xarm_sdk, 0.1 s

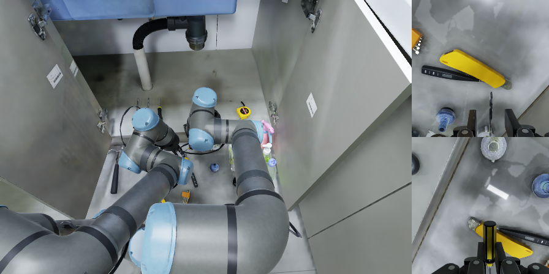R 395 -2 138, 3 16 -99, -87 -49 -11, 13. L 368 49 131, 14 -26 -96, 87 49 -1, 33. Camera -132 -23 1007, 54 -4 -84, -7 -100 0
right.set_servo_cartesian([394.6, -1.6, 138.0, -173.9, 6.8, -59.8])
right.set_gripper_position(126)
left.set_servo_cartesian([368.2, 48.8, 130.7, -179.5, 17.0, 119.8])
left.set_gripper_position(325)

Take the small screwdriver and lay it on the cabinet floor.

right.set_servo_cartesian([394.7, -1.4, 138.0, -173.9, 6.9, -59.7])
right.set_gripper_position(0)
left.set_servo_cartesian([368.3, 48.9, 130.3, -179.6, 17.0, 119.8])
left.set_gripper_position(2)
